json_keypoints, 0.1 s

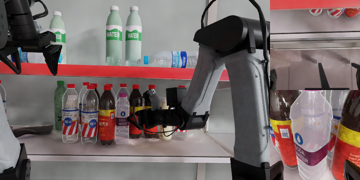R 380 -1 124, 60 78 -17, 79 -61 -1, 76. L 197 280 300, 46 2 -89, 1 -100 -1, 98. Camera -252 -1 297, 99 1 -10, 2 -100 2
{"right": {"points": [308.1, -94.5, 144.0, 342.4, 28.5, 124.2, 418.2, -30.0, 123.7]}, "left": {"points": [141.9, 278.3, 406.7, 197.4, 221.2, 299.3, 196.0, 339.4, 300.7]}}

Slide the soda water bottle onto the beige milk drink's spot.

{"right": {"points": [320.9, -79.7, 141.7, 353.9, 44.2, 126.5, 430.0, -12.5, 127.2]}, "left": {"points": [141.9, 278.3, 406.7, 197.4, 221.2, 299.2, 196.0, 339.3, 300.6]}}
